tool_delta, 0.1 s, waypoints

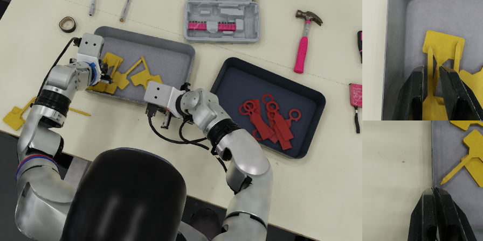R -54 888 321, -59 77 24, 26 -11 96, 3. L -201 899 433, 14 82 56, 97 0 -24, 17. Camera 925, 0 95 31, 100 0 0

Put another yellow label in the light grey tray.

R500500500499501500497 L502503501500501501501
